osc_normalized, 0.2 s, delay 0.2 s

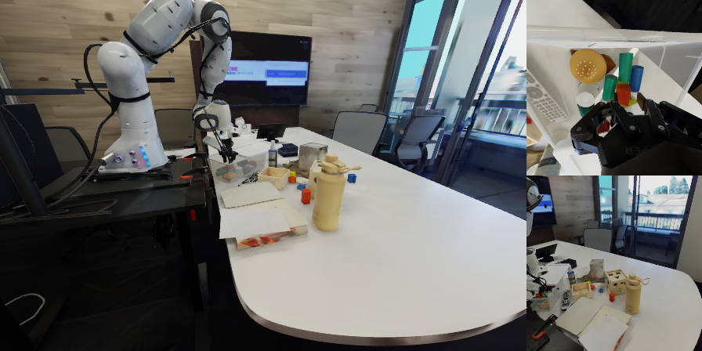R 339 269 70, 7 25 -97, -54 83 17, 44. Camera 199 -831 448, 28 88 -39, 95 -31 0

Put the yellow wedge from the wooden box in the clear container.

[-0.023, -0.027, 0.220, -0.001, 0.000, -0.001, 0.02]
